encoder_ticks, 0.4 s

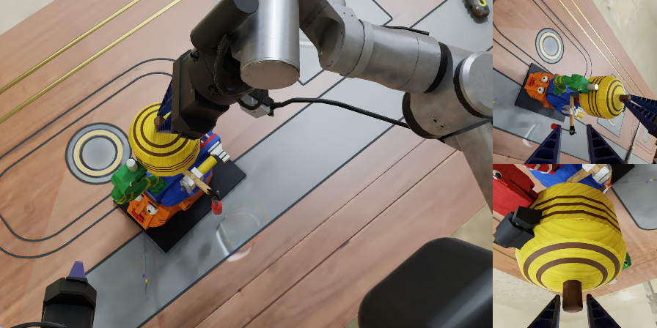R joints -112 -40 58 -59 -98 81 88, 525 28 290, 27 37 -89, -79 61 1, 24. L joints -71 123 -33 -119 125 53 15, 396 247 365, 69 -34 -63, 38 -58 72, 24. Camera 142 183 1201, 26 -21 -94, -63 -78 0
770,1591,2709,1381,928,2973,3046,24,1240,3446,1670,689,3471,2647,2215,24

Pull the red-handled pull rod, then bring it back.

741,1565,2693,1382,909,3011,3045,23,1240,3446,1670,689,3471,2647,2215,23
